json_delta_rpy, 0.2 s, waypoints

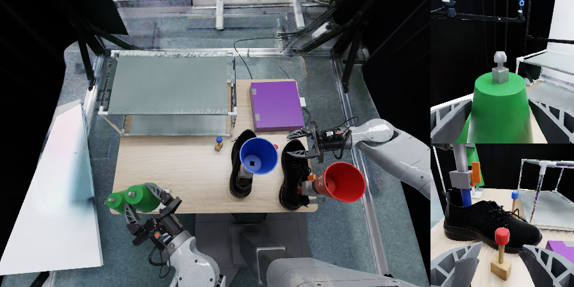R 384 -69 114, -3 95 -31, 100 3 1, 49. L 205 411 234, 69 69 -20, 71 -71 1, 62. Camera 165 202 792, 32 0 -95, -1 -100 0

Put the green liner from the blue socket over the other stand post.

{"right": {"position": {"x": -1.3, "y": 28.2, "z": -10.5}, "rotation": {"roll": -0.1, "pitch": -0.1, "yaw": 0.2}, "grip": 0.63}, "left": {"position": {"x": 0.5, "y": 1.0, "z": -39.0}, "rotation": {"roll": -0.4, "pitch": -0.1, "yaw": -0.1}, "grip": 0.71}}
